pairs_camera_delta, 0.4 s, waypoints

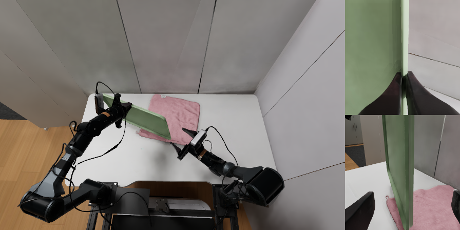R 28 104 860, -76 -52 39, 64 -69 32, 87. L -200 -45 821, 45 -43 78, 14 -83 -54, 6. Camera 1032, 0 -49 -87

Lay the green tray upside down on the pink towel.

R: position x=-30 y=-21 z=+15 rotation rx=+0.4 ry=+0.4 rz=+1.0 grip=-7 | L: position x=+1 y=+0 z=+0 rotation rx=+0.0 ry=+0.1 rz=+0.1 grip=-6
